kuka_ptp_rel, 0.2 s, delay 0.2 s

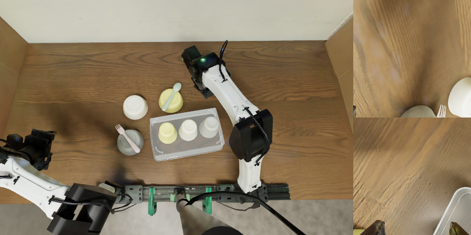R joints 26 120 111 -76 20 82, 409 -121 156, 20 -27 -94, -84 -54 -2, 41. L joints 65 73 67 -68 28 -10, 175 448 214, 51 2 -86, 83 -29 48, 79. Camera 33 15 910, 32 0 -95, -1 -100 0

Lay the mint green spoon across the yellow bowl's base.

R: PTP_REL {A1 -3.63, A2 -1.06, A3 0.41, A4 -0.73, A5 -0.23, A6 -0.14}
R: GRIP(42.3)
L: GRIP(79.6)
